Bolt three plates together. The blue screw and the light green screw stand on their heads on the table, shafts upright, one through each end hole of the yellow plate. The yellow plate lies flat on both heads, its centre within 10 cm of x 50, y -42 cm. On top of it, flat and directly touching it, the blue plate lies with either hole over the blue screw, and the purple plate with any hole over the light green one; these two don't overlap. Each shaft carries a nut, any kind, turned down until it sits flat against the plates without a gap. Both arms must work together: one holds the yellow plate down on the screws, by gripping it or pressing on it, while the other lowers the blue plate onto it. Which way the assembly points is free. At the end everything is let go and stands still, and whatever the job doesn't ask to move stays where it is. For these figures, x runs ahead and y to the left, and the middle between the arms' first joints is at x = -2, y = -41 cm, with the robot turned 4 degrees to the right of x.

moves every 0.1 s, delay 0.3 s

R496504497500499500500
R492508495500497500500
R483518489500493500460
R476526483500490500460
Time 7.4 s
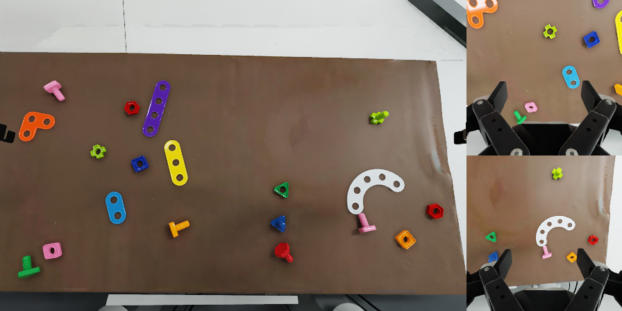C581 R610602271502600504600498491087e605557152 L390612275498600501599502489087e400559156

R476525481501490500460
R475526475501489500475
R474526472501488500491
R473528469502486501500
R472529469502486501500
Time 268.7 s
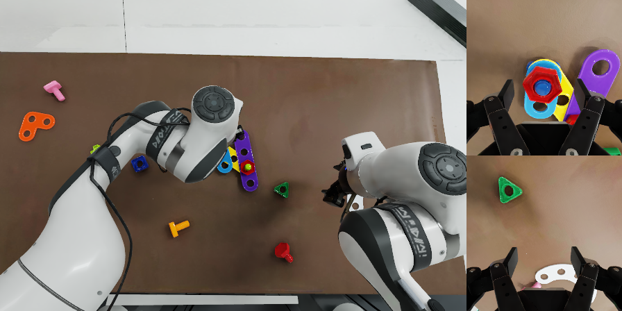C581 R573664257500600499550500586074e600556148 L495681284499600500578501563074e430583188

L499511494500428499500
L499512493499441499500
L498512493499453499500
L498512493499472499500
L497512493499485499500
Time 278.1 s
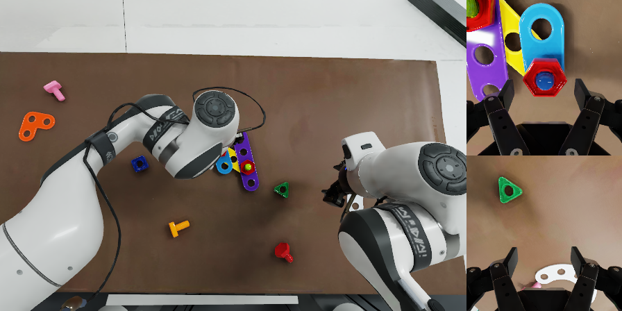C581 R573664257500600499550500586074e600556148 L494684284499600501414499450074e418587196

L500503493499428497500
L500503493499428497500
L500504493499428497500
L500505492500428498500
L500505492500428498500
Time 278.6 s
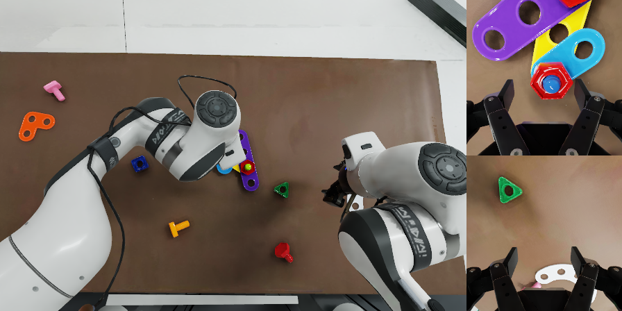C581 R573664257500600499550500586074e600556148 L494683284498600501493501400074e423585193

L501505491499428498500
L500505491499428497500
L500506492499428497500
L499507492499428497500
L499507491499428498500
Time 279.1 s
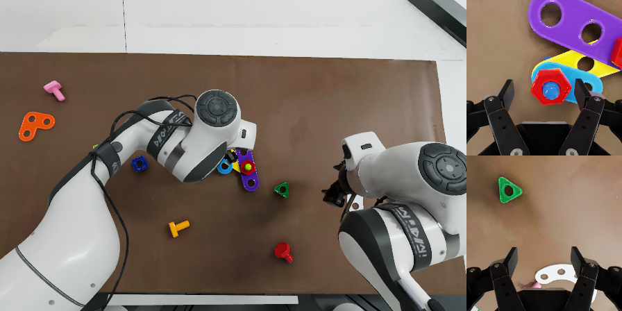C581 R573664257500600499550500586074e600556148 L495683284498600502579503438074e427584190

L499508491499428498500
L500508490499428498500
L500508490499428497500
L499508490499428497500
L499509490499428497500
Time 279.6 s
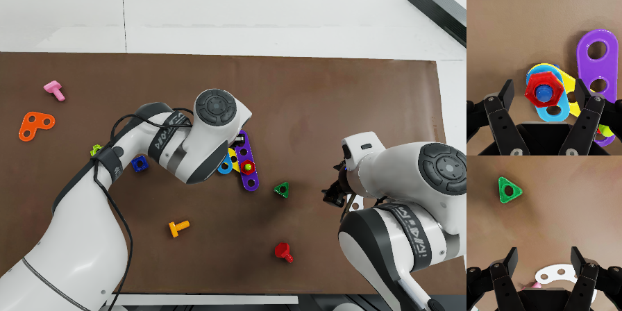C581 R573664257500600499550500586074e600556148 L495682284498600502595502531074e430583188

L498509490499428498500
L498510490498428498500
L499510490498428497500
L499510490498440497500
L499511490498452498500
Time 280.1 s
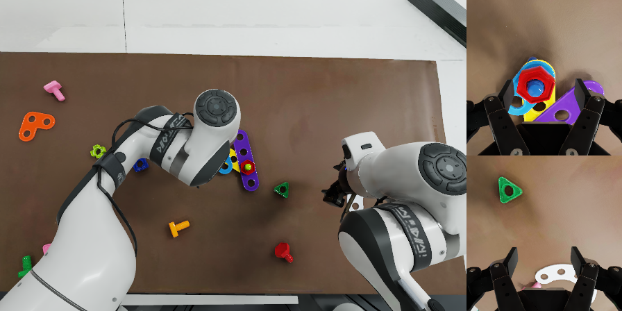C581 R573664257500600499550500586074e600556148 L495682285498600502528499596074e434583185

L499511489498471498500
L499512489497485498500
L499512489497494498500
L498512489497497498500
L498512489497498498500
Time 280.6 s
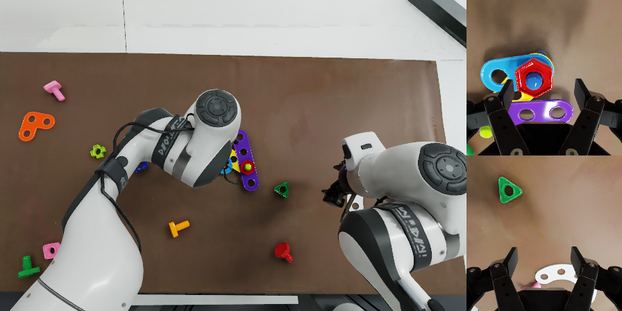C581 R573664257500600499550500586074e600556148 L495681285498600502480498598074e436583184

L499512489497499498500
L499510491
L499506494
L500502496
L500499498
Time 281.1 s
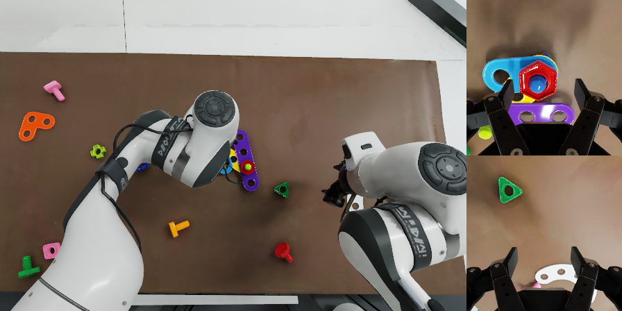C581 R573664257500600499550500586074e600556148 L494684283499600500477500597074e436582184

L501498500
L501498500
hold
hold
L501502500
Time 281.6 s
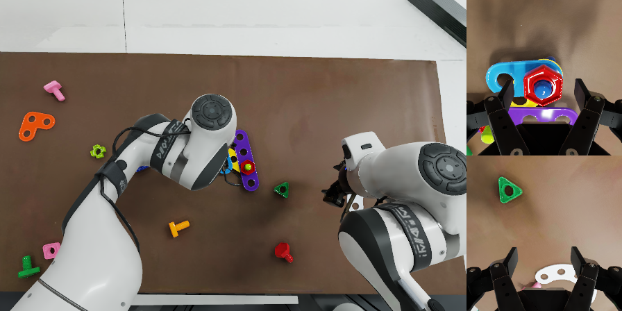C581 R573664257500600499550500586074e600556148 L494684282500600499477500597074e435582183

hold
hold
hold
hold
L501501501500501500460
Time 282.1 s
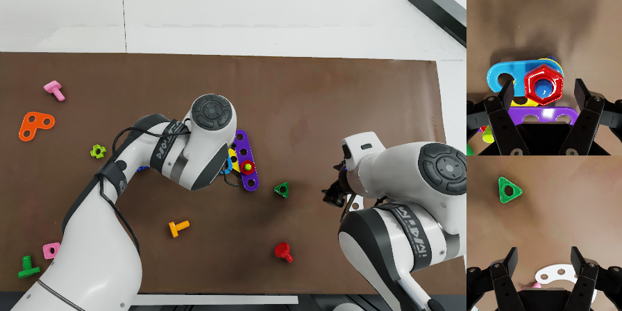C581 R573664257500600499550500586074e600556148 L494684282500600499477501597074e435582183

L501501501500502500460
L501501501500502500460
L501501501500501500460
L501501501500500500460
L501501501500500500460
L501502501500508500460
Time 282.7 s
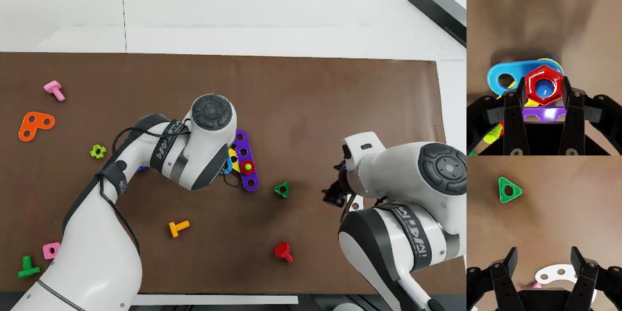C581 R573664257500600499550500586074e600556148 L494684282500600499479501598044e435582183

L501503501500516500490
L500503502500537500490
L500503502500555500490
L500503502500568500490
L500504502501573501490
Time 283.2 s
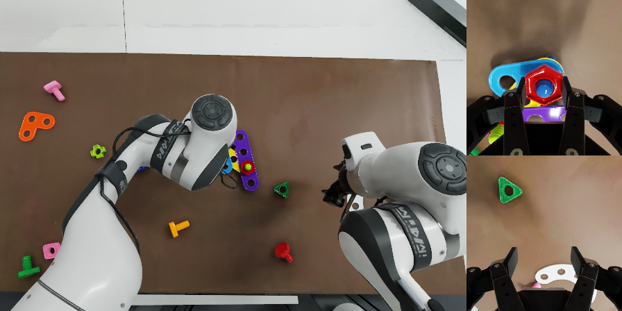C581 R573664257500600499550500586074e600556148 L494684282500600499495501600044e435582183

L499503502501575501490
L499504502502575501490
L498504503502576502490
L496504504502576502490
L495504505502576502490
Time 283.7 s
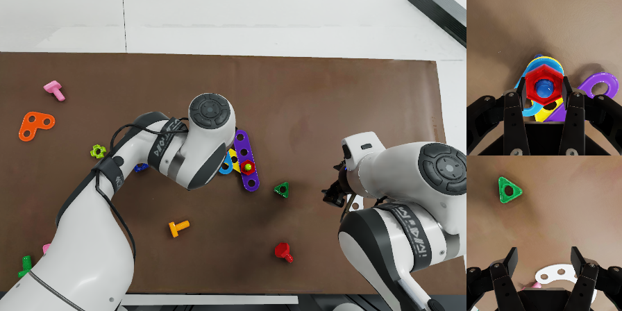C581 R573664257500600499550500586074e600556148 L495684281502600499585499553044e431582186

L495504505502575502490
L494504506502575502490
L494504506502575502490
L494504506502575502490
L494504506501575502490
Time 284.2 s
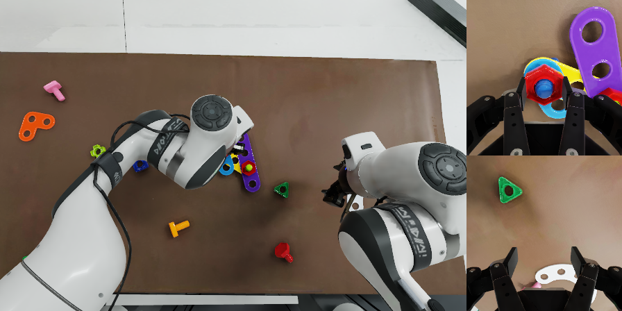C581 R573664257500600499550500586074e600556148 L496684280502600499594498465044e428582188

L494504506501575502490
L493503506501575502490
L493503506501576502490
L493503506501576502490
L493503506501575502490
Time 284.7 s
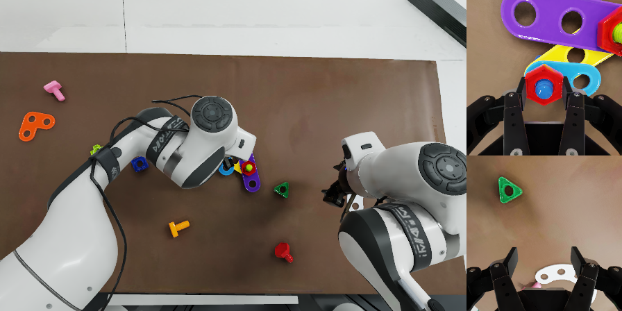C581 R573664257500600499550500586074e600556148 L496685280502600500519499402044e424583190

L493503506501575502490
L493503507501575502490
L493503507501575502490
L493503507501575502490
L494503508501575501490
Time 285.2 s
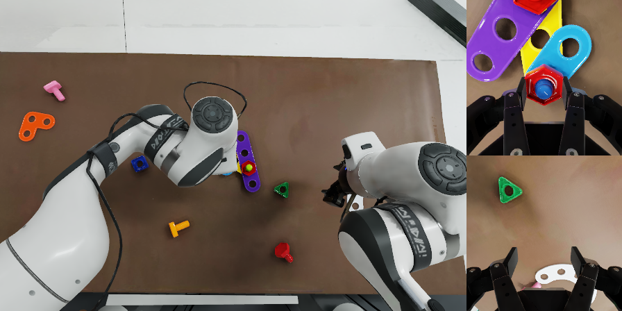C581 R573664257500600499550500586074e600556148 L496685280502600499426501433044e420584193

L494503508501561501490
L494503508501547501490
L494503508501528502490
L494503507500514502490
L494503508500506502490
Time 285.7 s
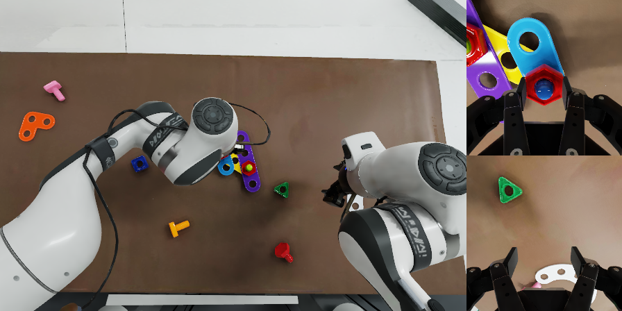C581 R573664257500600499550500586074e600556148 L496685280502600499402502518044e416586196

L494503508
L494503508
L494503508
L494503508
L495503508
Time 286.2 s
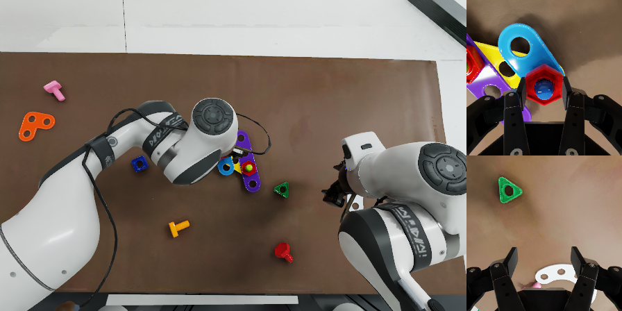C581 R573664257500600499550500586074e600556148 L496685280501600500405501530044e415586197

L495503507
L496503506
L497503504
L497503503
L497503502
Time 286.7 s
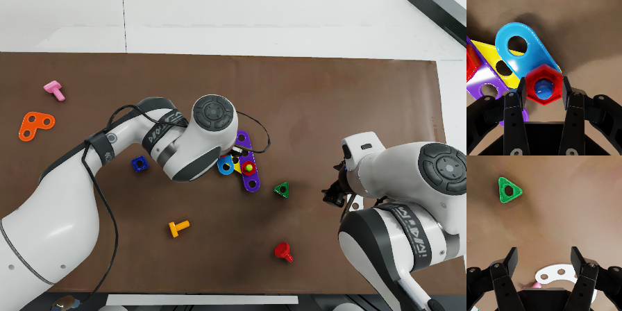C581 R573664257500600499550500586074e600556148 L495685281501600499405501531044e414588198

L497503502
L498503502
L498503502
L498503502
L498503502
L498503502
L498503502
L498503502
L498503502501499500530
L498503502501499500530
L498503502501499500530
L499502500501499500524
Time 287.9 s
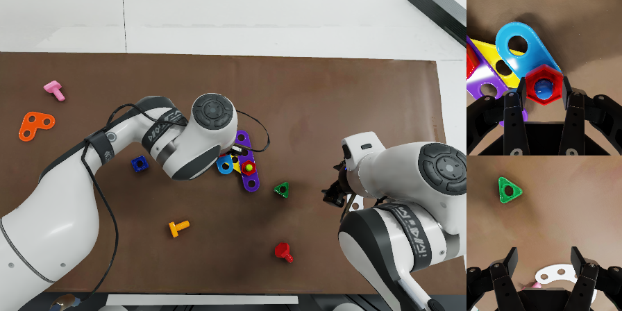C581 R573664257500600499550500586074e600556148 L495685282500600499405501531047e414588198

L504498499501499499512
L506494498
L505493497
L504493496
L502494496
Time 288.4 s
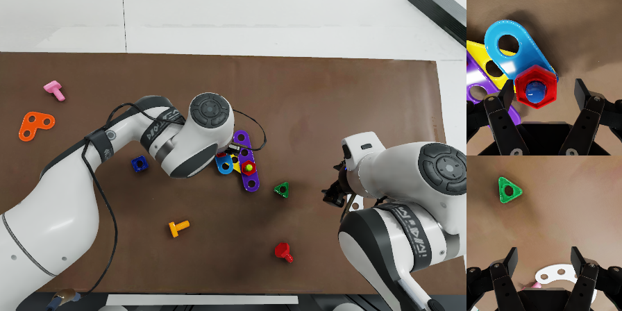C581 R573664257500600499550500586074e600556148 L493687283501600499405501530074e414589199

L500494496
L498495497
L497497497
L496499497499477501500
L496501496499455501500
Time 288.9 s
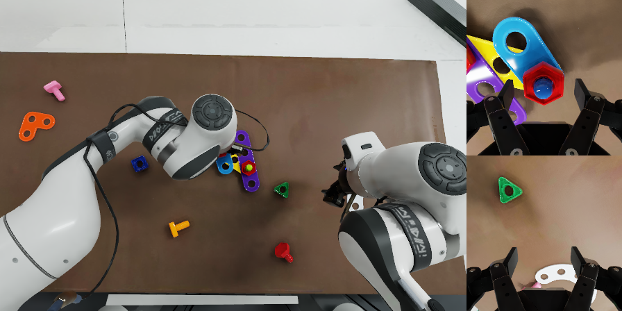C581 R573664257500600499550500586074e600556148 L495686283501600500405501530074e414588198

L497502496499439501500
L499501497499432500500
L500500497500430500500
L500500498500429499500
L499501498500429499500
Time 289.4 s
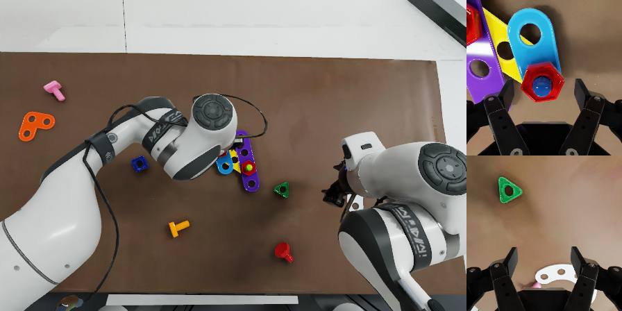C581 R573664257500600499550500586074e600556148 L494685282500600500406500466074e417587196

L499502498500429499500
L499502498500428499500
L500503497499428499500
L500503497499429499500
L500503497499429500500
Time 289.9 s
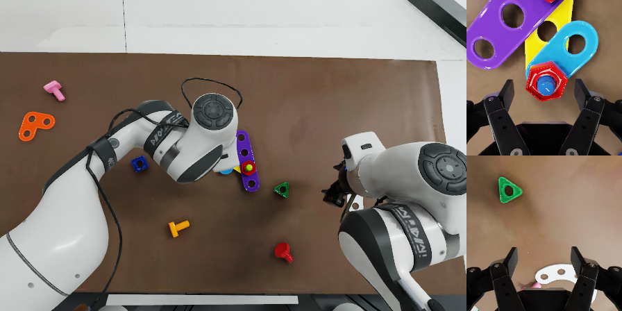C581 R573664257500600499550500586074e600556148 L494685283500600501476501403074e421585193

L500504497500429500500
L501504497500429500500
L502504496500429499500
L501505496499429499500
L501505496499429499500
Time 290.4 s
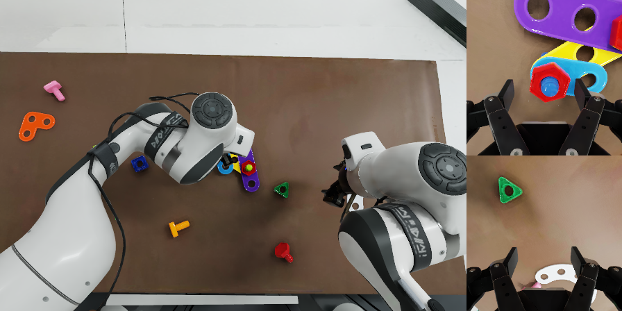C581 R573664257500600499550500586074e600556148 L494684283499600501559501419074e425583191

L500506496499429499500
L501506495499429500500
L501506495499429500500
L502507494499429500500
L502507494499429500500
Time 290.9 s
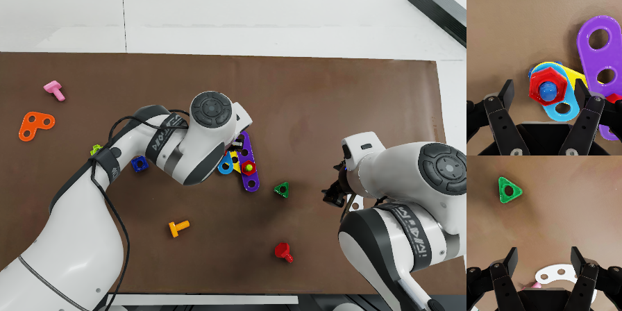C581 R573664257500600499550500586074e600556148 L494684283499600501599500514074e429583188

L502507494499429499500
L502507495499429499500
L501507494499429499500
L501508494499430500500
L501508493499442500500
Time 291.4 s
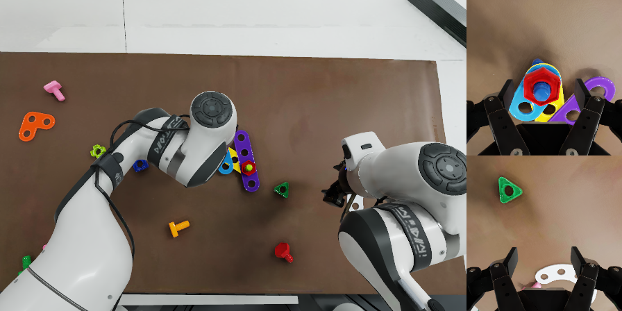C581 R573664257500600499550500586074e600556148 L494683284500600501552500585074e432582186

L502509492499454500500
L502509492498473500500
L502510492498487500500
L501510492498495500500
L501510492
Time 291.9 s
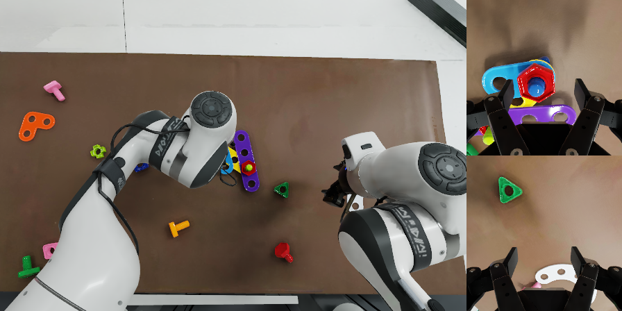C581 R573664257500600499550500586074e600556148 L494683284499600501480499598074e435582184

L502510492
L503510492
L503509493
L502506496
L501504499
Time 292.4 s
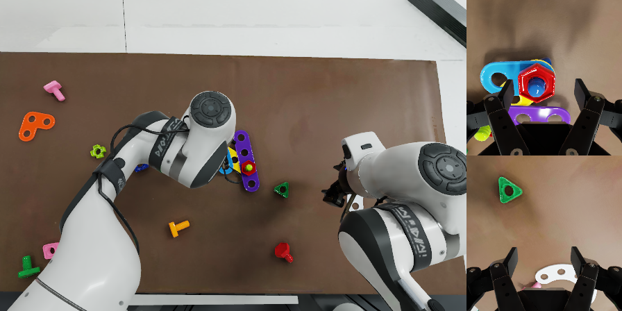C581 R573664257500600499550500586074e600556148 L494684283500600500475500597074e435582184

L500502501
L500501502
L501500502
L501500502
hold
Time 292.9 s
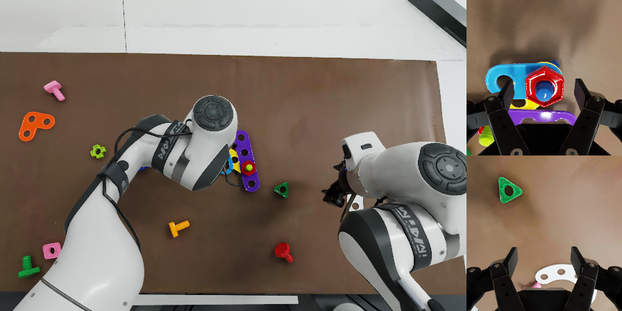C581 R573664257500600499550500586074e600556148 L494685282499600499475500597074e436582183

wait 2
L501501501500502500460
L501501501500503500460
L501501501500503500460
L501501501500502500460
L501501501500501500460
L501501501500501500460
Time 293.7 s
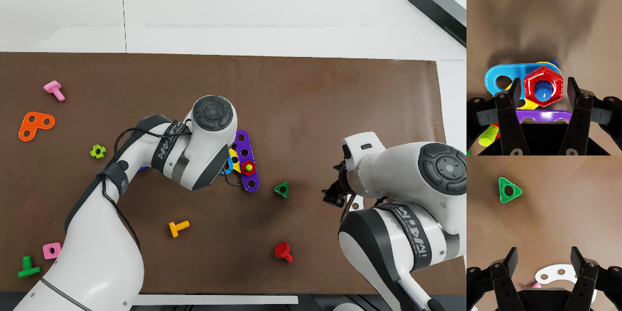C581 R573664257500600499550500586074e600556148 L494685282499600499477500597044e436582183

L501502501500508500460
L501503501500516500490
L500503501500537500490
L500503501500555500490
L500503501500568500490
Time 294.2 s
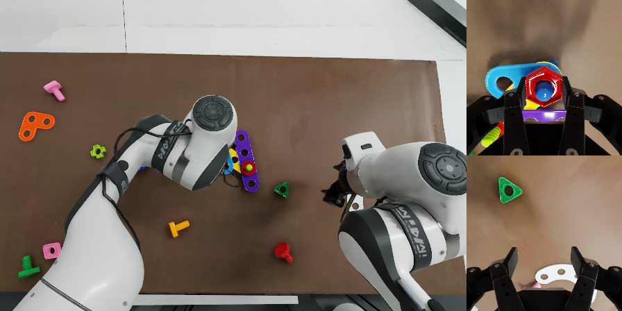C581 R573664257500600499550500586074e600556148 L494685282499600499489500599044e435582184

L499503501500573500490
L499503500501575501490
L498503500501576501490
L498503500501576502490
L497503501501576502490
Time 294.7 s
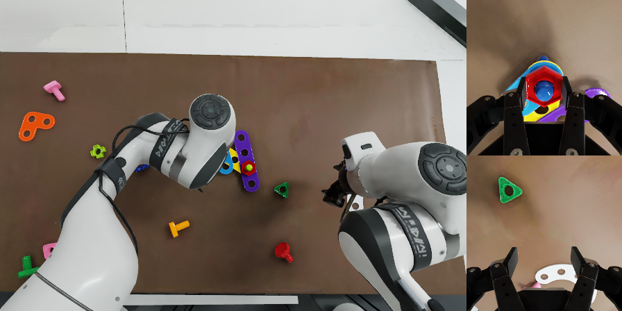C581 R573664257500600499550500586074e600556148 L495685282501600499563500577044e433582185

L497503501501576502490
L496503501501576502490
L496503502501576502490
L496503502501577502490
L495503502501576502490
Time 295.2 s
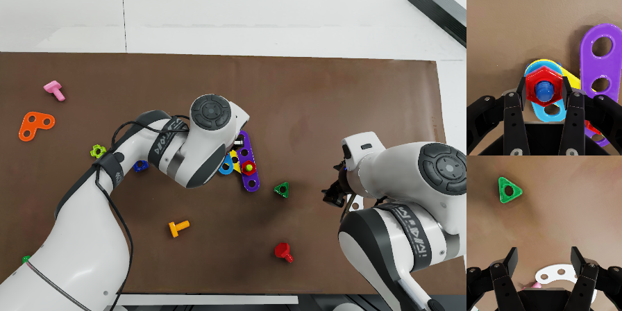C581 R573664257500600499550500586074e600556148 L495685281502600500599498486044e429582188

L494503502501576502490
L494503502501576502490
L493503502501576503490
L493503502501576503490
L493503502501576503490
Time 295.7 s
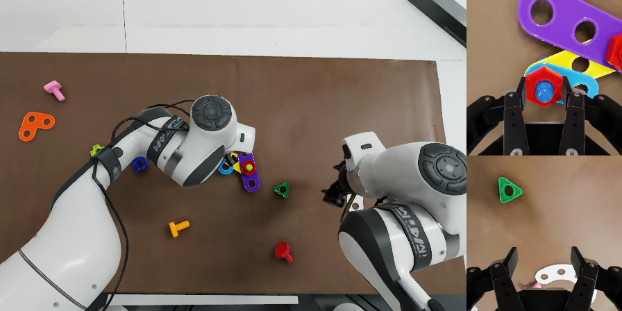C581 R573664257500600499550500586074e600556148 L496685281503600500539499408044e425583190

L493503503501576502490
L493503504501576502490
L493503504501576502490
L493503505501576502490
L494503505501576502490
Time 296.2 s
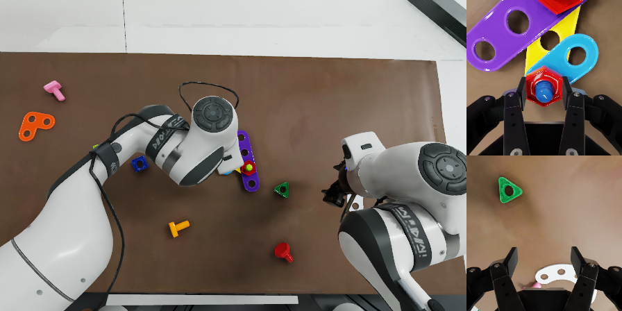C581 R573664257500600499550501586074e600556148 L496686281502600499441501419044e421584193

L494503506501576501490
L495503506501562501490
L495503506501548501490
L496503506501529501490
L496503506501515502490
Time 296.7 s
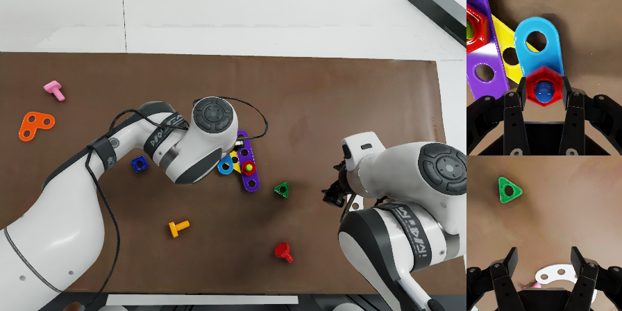C581 R573664257500600499550501586074e600556148 L495686281502600499401502512044e417586196

L496503506501507502490
L496503506501503502490
L496503506
L496503506
L496503505
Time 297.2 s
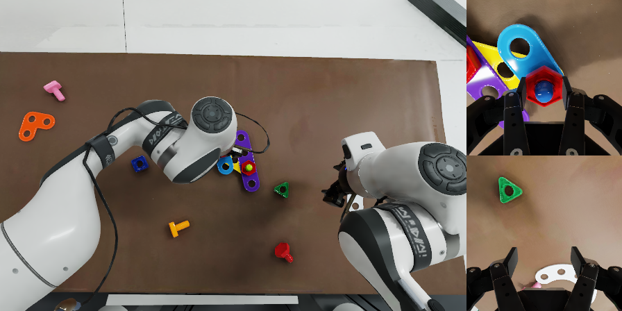C581 R573664257500600499550501586074e600556148 L495686281501600499405501530044e415587197

L496503505
L497502505
L497502505
L497503505
L497503505
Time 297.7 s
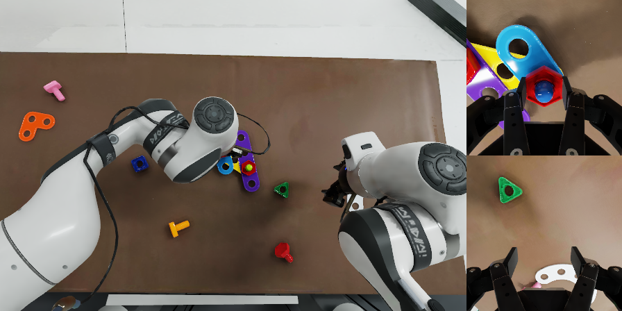C581 R573664257500600499550501586074e600556148 L495686281500600499405501532044e414588198

L497503505
L497503505501499500530
L497502505501499500530
L497502505501499500530
L498502504501498500524
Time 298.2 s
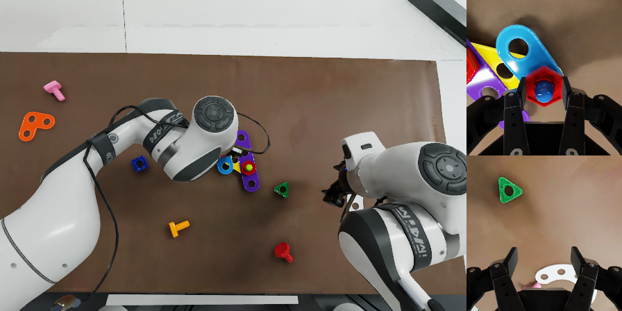C581 R573664257500600499550501586074e600556148 L495686281500600499405501532047e414588198

L502497502501499499512
L504493500
L504492499
L502493497
L501494497
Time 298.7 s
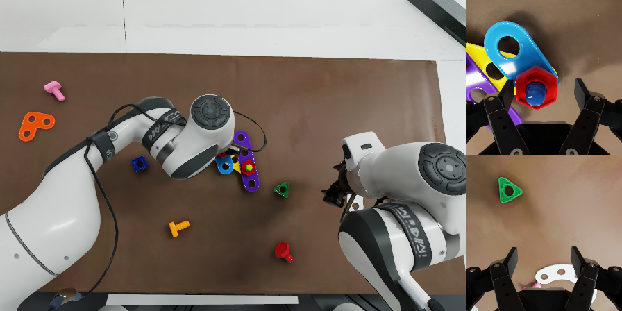C581 R573664257500600499550501586074e600556148 L494688283501600499405501531074e414589199

L500496497
L498496497
L498497497
L498497496
L499498494
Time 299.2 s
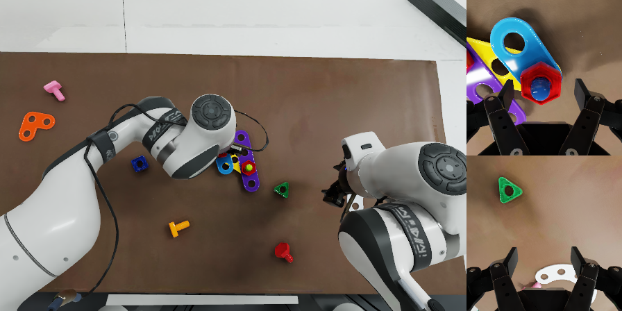C581 R573664257500600499550501586074e600556148 L495687283501600499405501531074e414589199

L498500494499477501500
L498501494499455501500
L497502494498439501500
L497501495499432500500
L498500496499429500500
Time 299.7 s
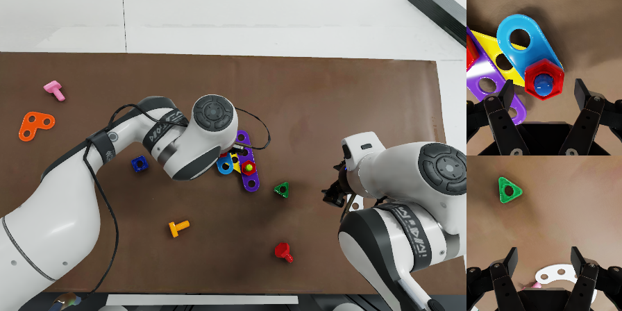C581 R573664257500600499550501586074e600556148 L496686283501600500401501512074e415588198

L498500497500428499500
L497501497499428499500
L497502496499428499500
L497503496499428499500
L497504496499428499500
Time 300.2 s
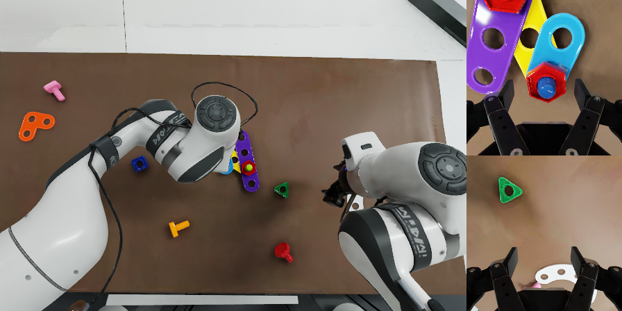C581 R573664257500600499550501586074e600556148 L496685282500600501439501420074e420586195

L498504495499429499500
L498504495499429499500
L498504495499428499500
L497504494499428499500
L497504494499428499500
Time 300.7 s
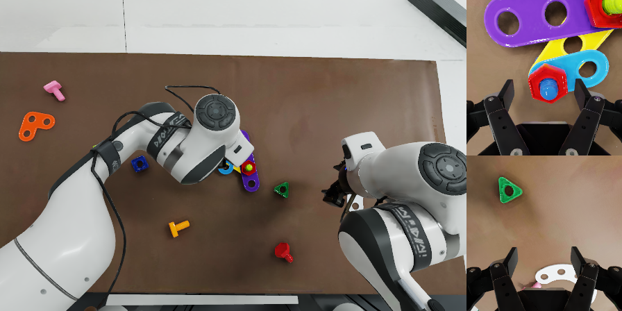C581 R573664257500600499550501586074e600556148 L496685283500600501532501405074e424584192

L497505494499428499500
L497505493499428499500
L497506493499428499500
L498506493499428499500
L498506493498429499500
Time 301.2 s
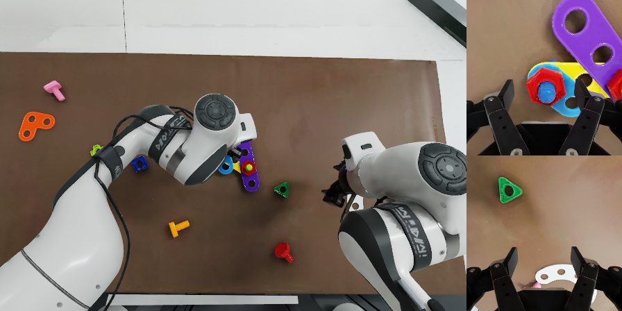C581 R573664257500600499550501586074e600556148 L496685283500600502593501464074e428583189

L498506492498429499500
L497506493498429499500
L497507493498428499500
L498507493498428499500
L498507492499428499500
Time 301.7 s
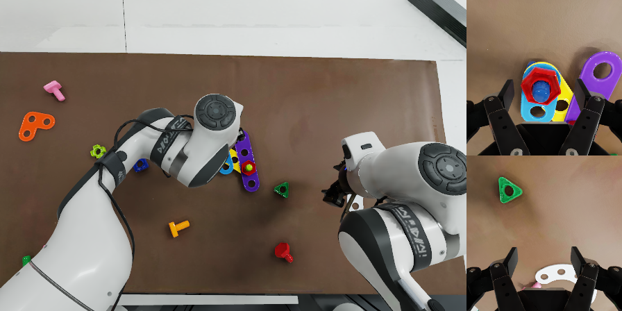C581 R573664257500600499550501586074e600556148 L496684283499600501576500565074e432583187

L498507492499429499500
L499507492498441499500
L498508491498453499500
L498508492498472499500
L497509492498486499500
